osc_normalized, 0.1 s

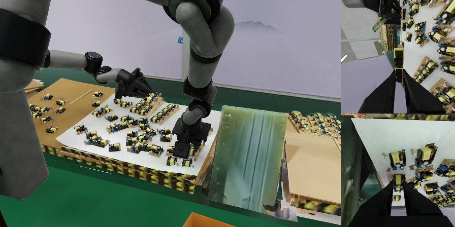R 316 -357 30, 25 0 -97, 5 100 2, 23. L 464 -166 126, 4 -90 -43, -2 43 -90, 16. Camera -343 -499 522, 83 27 -48, 31 -95 0

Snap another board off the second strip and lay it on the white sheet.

[0.001, -0.001, -0.012, 0.000, 0.000, 0.000, 1.00, 0.000, 0.000, 0.000, 0.000, 0.000, 0.000, 1.00]
